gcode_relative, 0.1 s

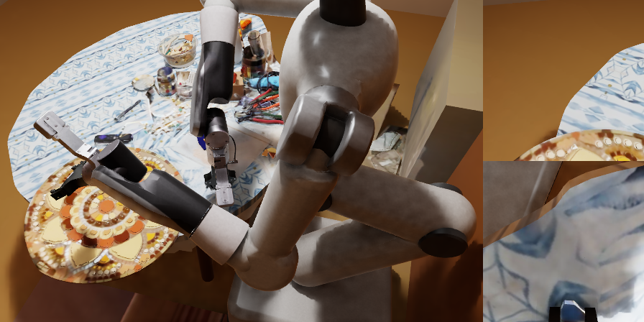R 241 41 12, -1 0 -100, 91 41 -1, 18. L 563 227 184, 79 -11 -60, -14 -99 -1, 69. Camera 15 655 924, 17 -62 -77, -97 -26 0

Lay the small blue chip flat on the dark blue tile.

T1 G91 G1 X1.4 Y-3.6 Z6.6 A0.1 B0.2 C1.2 S4.6
T2 G91 G1 X0.0 Y0.0 Z0.0 A0.0 B0.0 C0.0 S69.4
